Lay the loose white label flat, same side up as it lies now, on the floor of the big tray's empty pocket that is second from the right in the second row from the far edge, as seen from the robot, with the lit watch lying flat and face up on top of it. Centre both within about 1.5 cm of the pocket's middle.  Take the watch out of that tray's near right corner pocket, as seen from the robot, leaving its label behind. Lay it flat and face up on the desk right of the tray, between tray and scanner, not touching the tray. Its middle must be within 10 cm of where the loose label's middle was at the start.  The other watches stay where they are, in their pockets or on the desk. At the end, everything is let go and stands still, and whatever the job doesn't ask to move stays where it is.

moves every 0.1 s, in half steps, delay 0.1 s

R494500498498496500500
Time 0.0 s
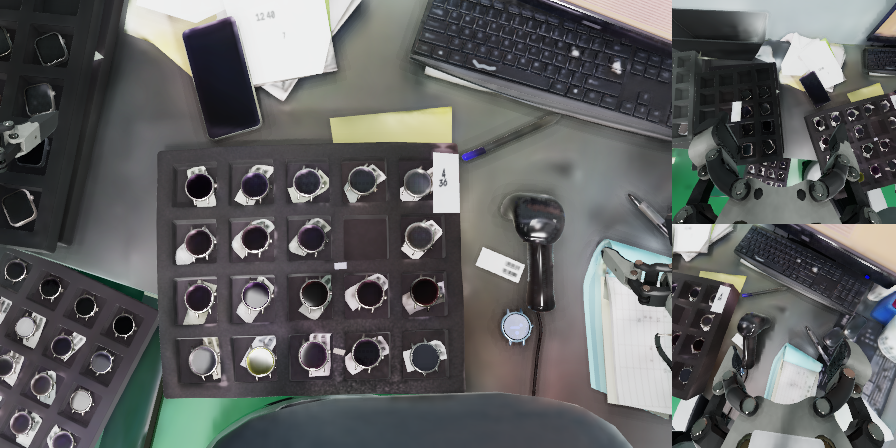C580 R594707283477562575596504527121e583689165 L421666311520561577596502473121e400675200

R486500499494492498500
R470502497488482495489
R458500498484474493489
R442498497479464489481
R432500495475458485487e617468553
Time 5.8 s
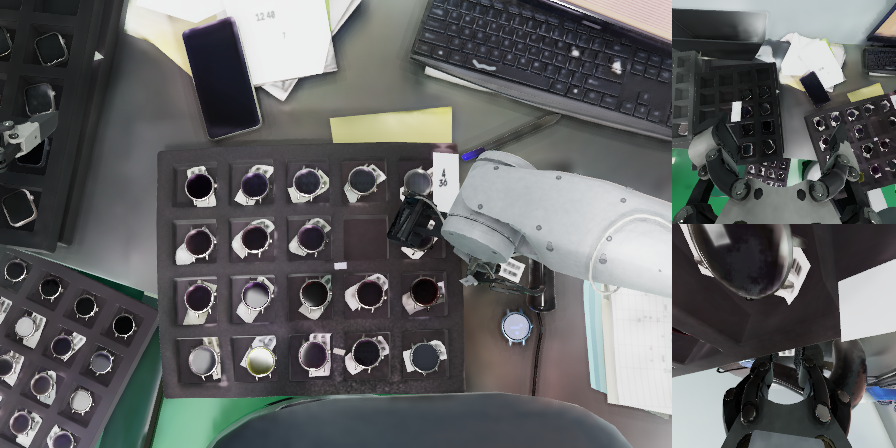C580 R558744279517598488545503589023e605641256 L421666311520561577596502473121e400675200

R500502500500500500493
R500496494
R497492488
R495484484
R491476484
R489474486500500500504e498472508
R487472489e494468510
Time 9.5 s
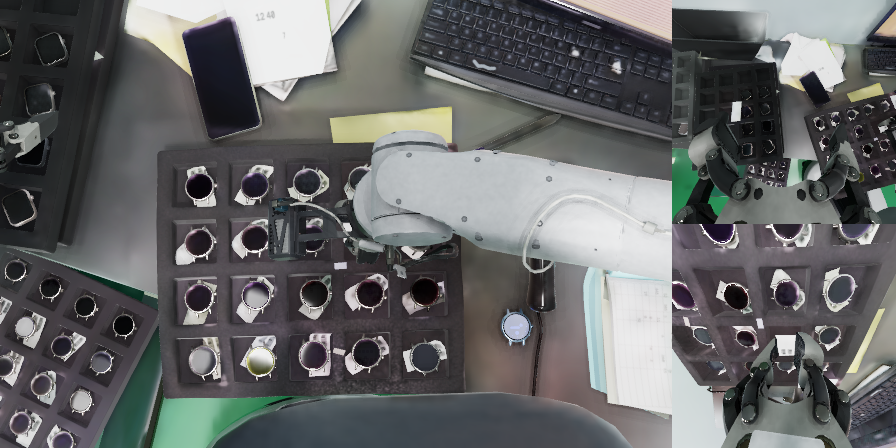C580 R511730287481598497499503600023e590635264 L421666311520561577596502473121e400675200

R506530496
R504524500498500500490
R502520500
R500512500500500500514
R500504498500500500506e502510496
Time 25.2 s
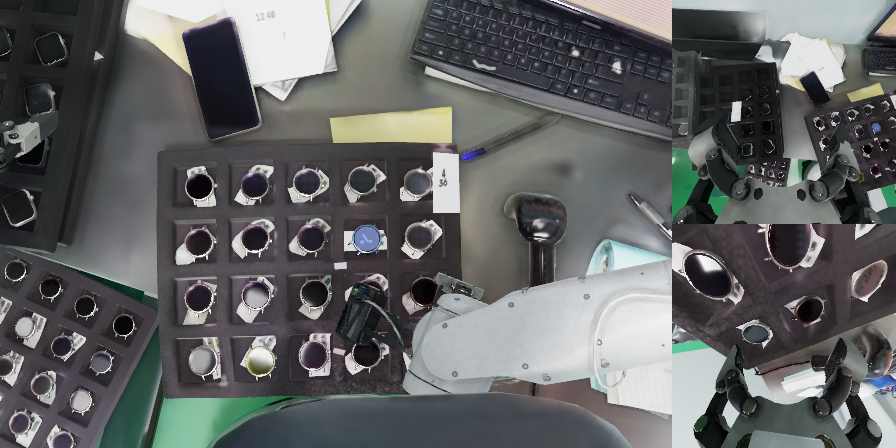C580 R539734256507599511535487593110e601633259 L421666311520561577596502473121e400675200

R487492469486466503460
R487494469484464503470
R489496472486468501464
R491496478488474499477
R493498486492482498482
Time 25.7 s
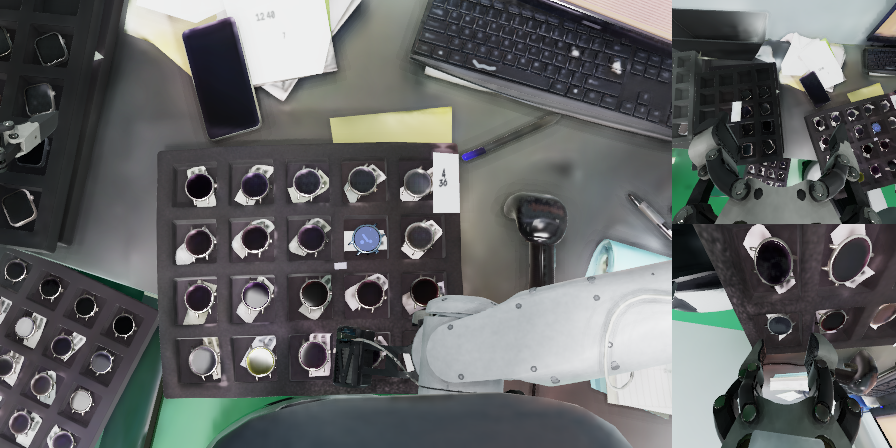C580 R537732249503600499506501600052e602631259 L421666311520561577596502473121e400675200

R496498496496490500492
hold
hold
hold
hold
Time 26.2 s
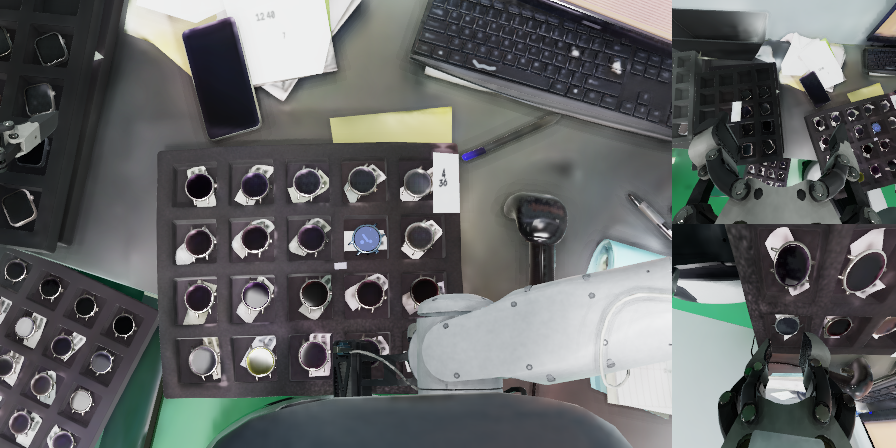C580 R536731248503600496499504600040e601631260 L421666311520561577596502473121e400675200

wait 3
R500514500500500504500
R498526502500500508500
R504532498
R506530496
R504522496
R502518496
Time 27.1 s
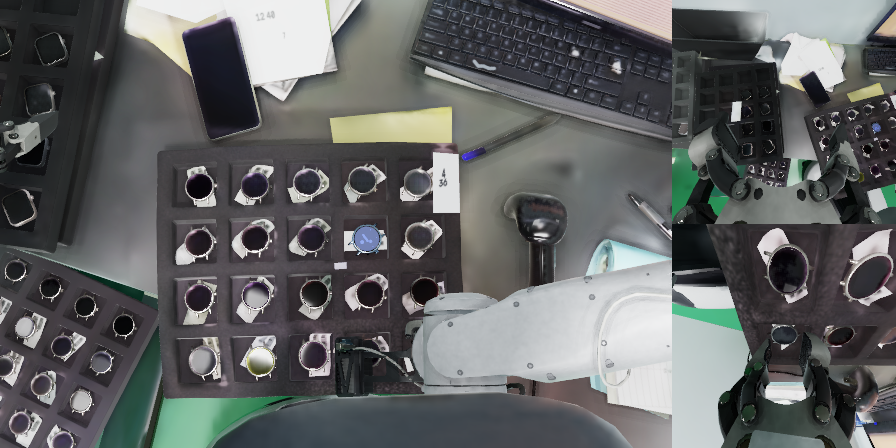C580 R536737249499600497499503600040e602633259 L421666311520561577596502473121e400675200

R500514496
R502512496
R502508498
R502506498
R500504500500500500491
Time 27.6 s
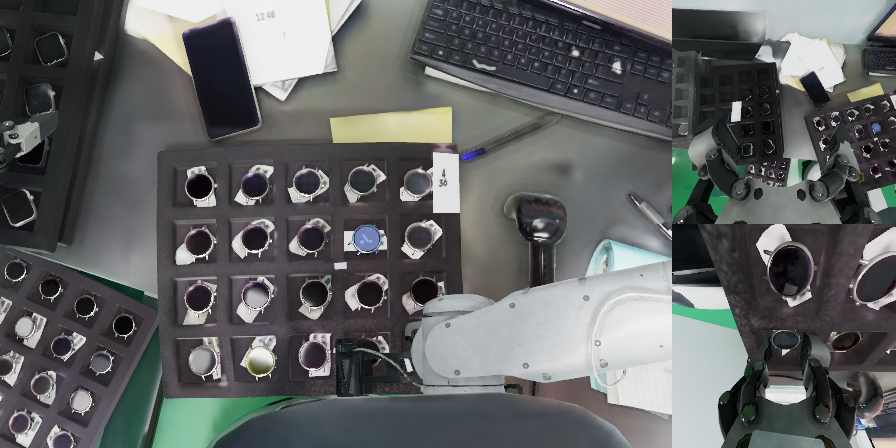C580 R536739248500600497499503600040e601635259 L421666311520561577596502473121e400675200

R500504500500500500491
R500504500500500500493
R502504500500500500494
R502504500500500500495
R502504500500500500495
R502504500500500500505
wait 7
R500496500
R500488500
R502466500
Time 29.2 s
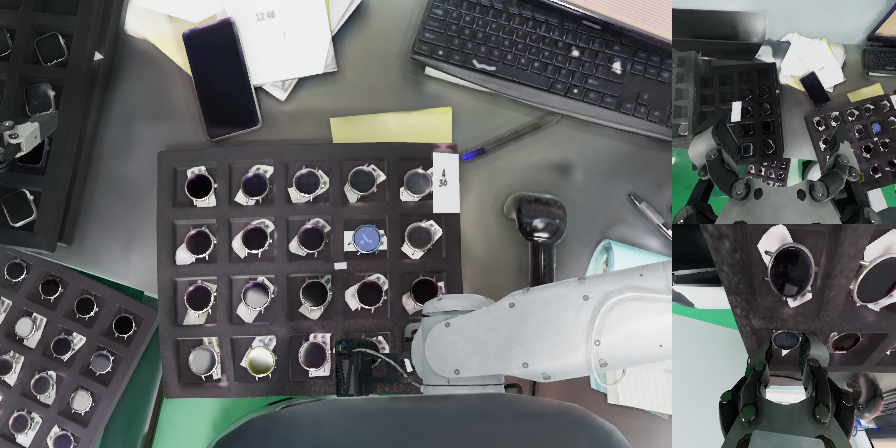C580 R536739248499600496498504600037e601634259 L421666311520561577596502473121e400675200

R502448500
R504446508
R509452514
R525472531
R540488546e545494472
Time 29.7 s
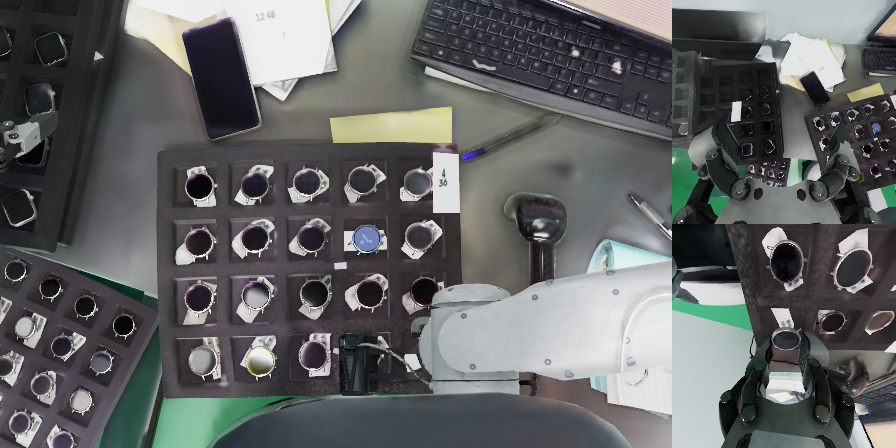C580 R537728250499600496498504600037e606628257 L421666311520561577596502473121e400675200

R559498565e554498461
R568500575
R568502575
R563500571
R551508558
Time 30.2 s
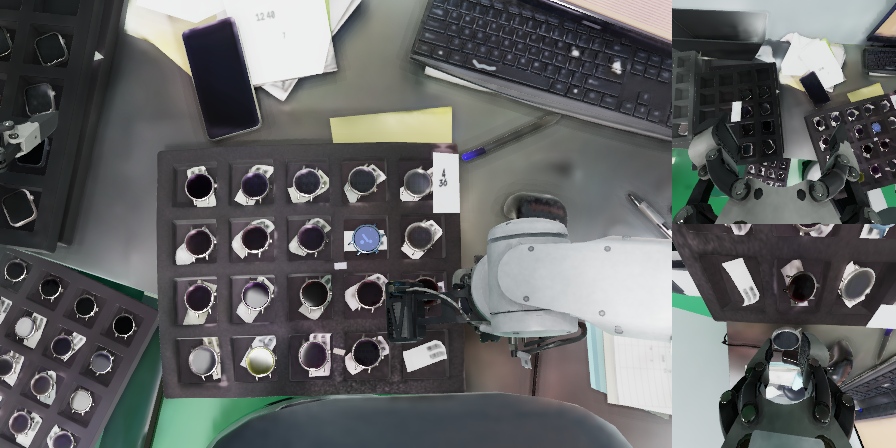C580 R551727266499600496497504600037e616626250 L421666311520561577596502473121e400675200

R540518546e515516485
R525540523e506530494
R512558507
R504560496
R502554494
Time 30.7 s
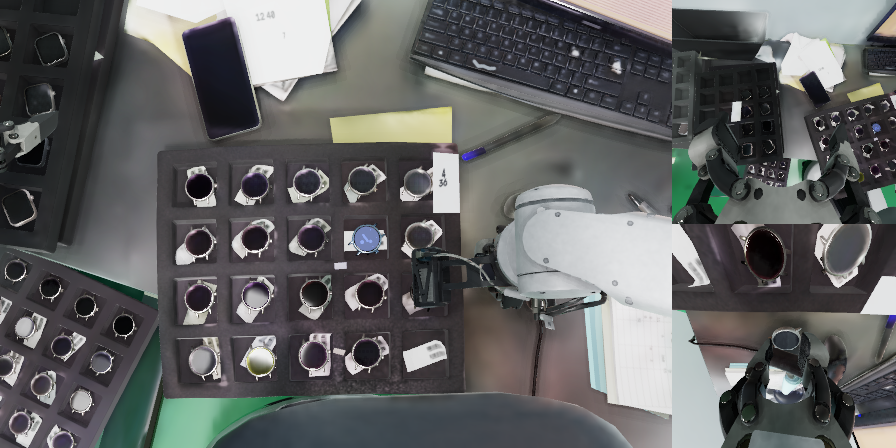C580 R558735274499600497498503600037e618630247 L421666311520561577596502473121e400675200

R502538494
R502524494
R500512496
R500506496
R502504498
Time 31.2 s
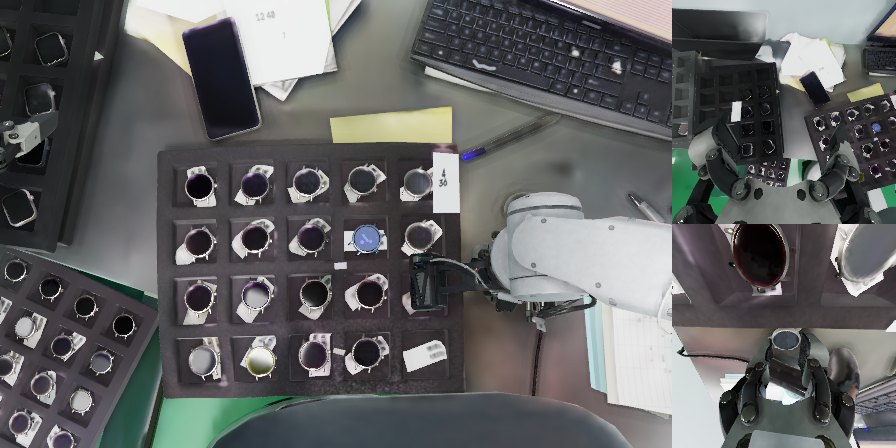C580 R558741274499600496498504600037e616633249 L421666311520561577596502473121e400675200

hold
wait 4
R500502500
R500506500
R500508500
R500508500
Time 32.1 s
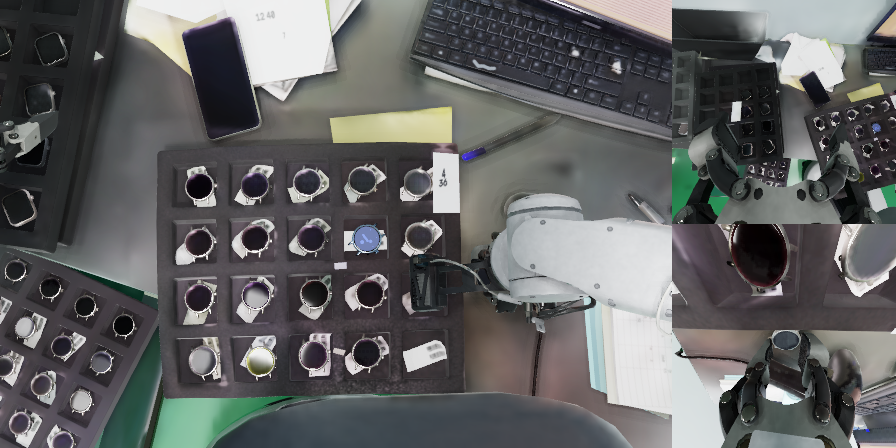C580 R558742274499600496498504600036e616633249 L421666311520561577596502473121e400675200

R500500500
R500500500
hold
hold
R500500500500500500514
R500500500500500500508
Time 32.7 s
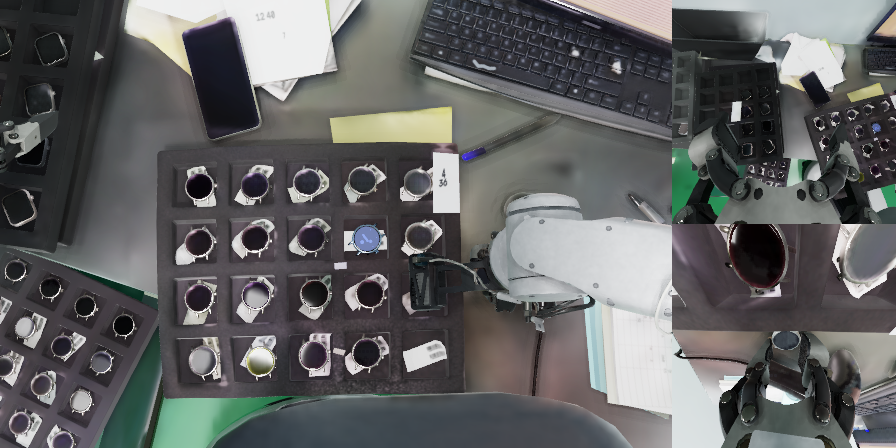C580 R558743274499600497498503600038e616634249 L421666311520561577596502473121e400675200

hold
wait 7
R500494500
R500486500
R500466500
R498448502
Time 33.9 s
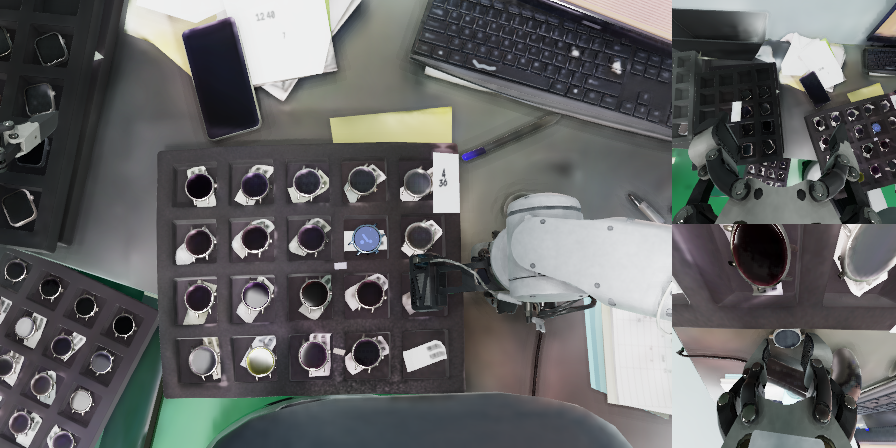C580 R558741273500600496498504600045e617632249 L421666311520561577596502473121e400675200

R494430504
R490418506
R486418507502500502510
R484426507502500502510e511484487
R486440505502498500510e510490492
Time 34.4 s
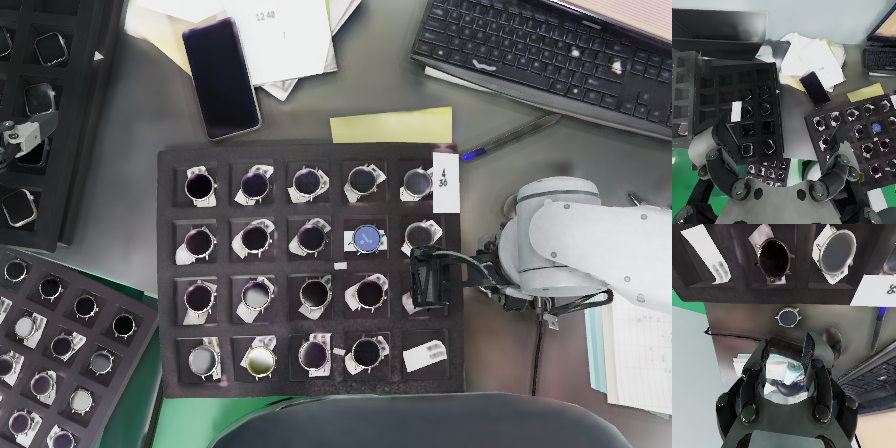C580 R557724273500600495499505600050e620626246 L421666311520561577596502473121e400675200

R488452505502500502505
R492468502502500502505
R496478504
R498488502
R498494502
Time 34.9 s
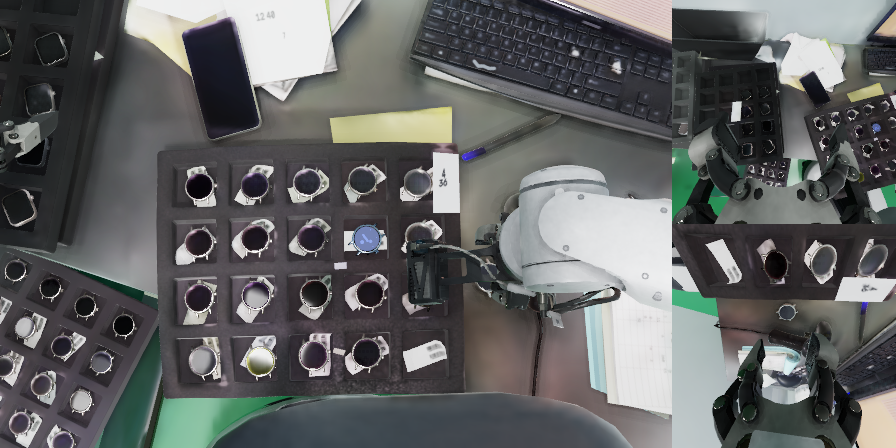C580 R555716273499600496499504600059e621624245 L421666311520561577596502473121e400675200

hold
hold
hold
hold
hold
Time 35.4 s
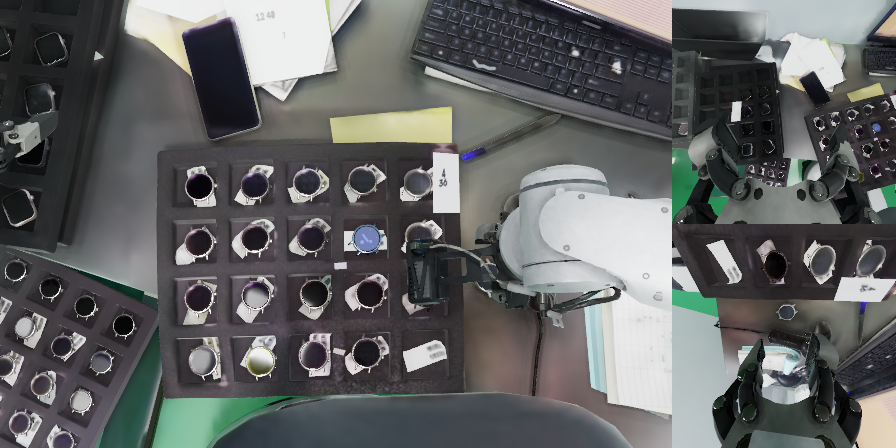C580 R555715274499600496499504600059e621624245 L421666311520561577596502473121e400675200

hold
hold
hold
hold
hold
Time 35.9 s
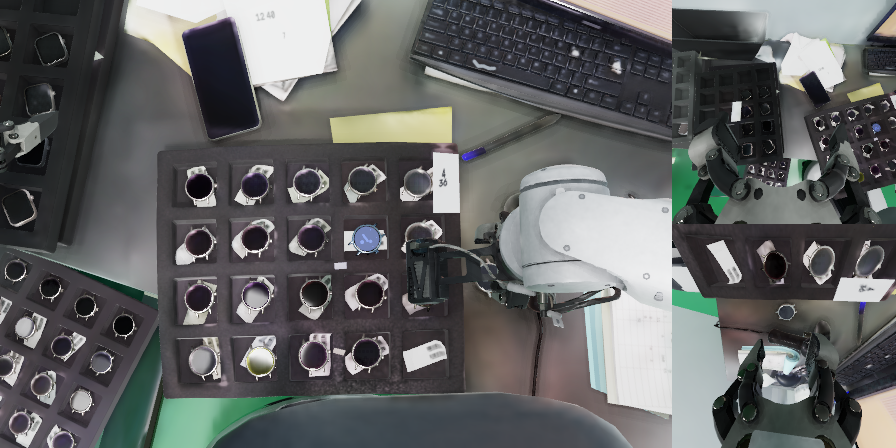C580 R555715274499600496498504600059e621623245 L421666311520561577596502473121e400675200

hold
hold
hold
hold
hold
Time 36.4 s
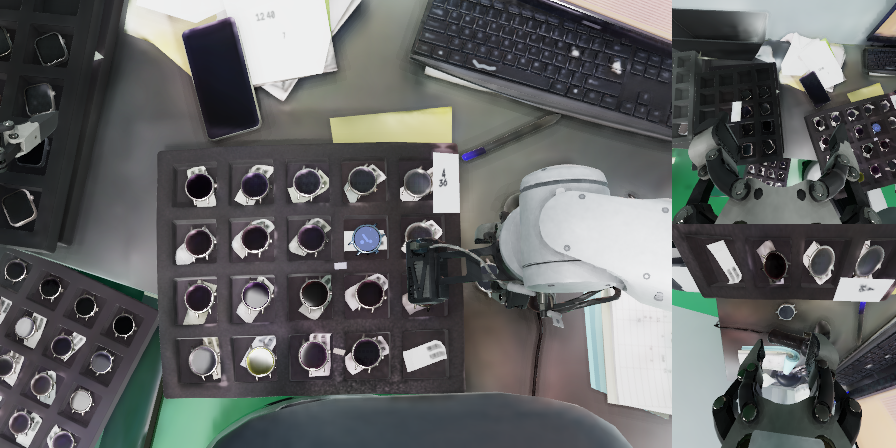C580 R555715274499600496499503600059e621623245 L421666311520561577596502473121e400675200

done
